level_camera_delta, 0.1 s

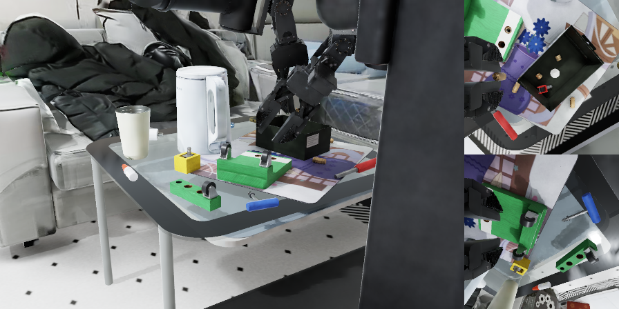R 86 278 942, -53 83 16, -84 -55 5, 29. L 160 241 1033, 22 97 13, 98 -22 -3, 14. Camera 387, 0 33 94, 100 0 0

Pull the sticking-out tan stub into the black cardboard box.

R487483481495490487504 L505491523505500493486
